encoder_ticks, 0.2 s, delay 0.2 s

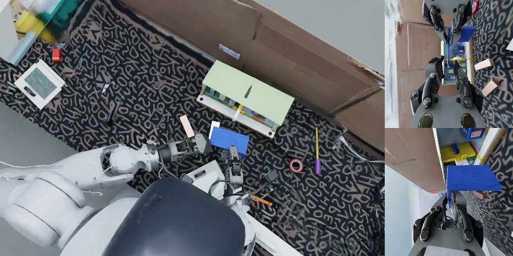R joints -117 -93 75 -122 -9 12 20, 353 -22 176, 83 52 -21, -25 -1 -97, 6. L joints 104 -51 -59 -122 153 0 1, 319 50 183, 70 -69 -18, -25 0 -97, 21. Camera 185 14 1272, 14 9 -99, 53 -85 0
721,992,2896,657,1942,2189,2271,6,3237,1469,1380,656,3787,2049,2064,21

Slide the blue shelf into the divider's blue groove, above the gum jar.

721,992,2896,657,1942,2189,2271,0,3256,1502,1376,641,3774,2070,2053,22
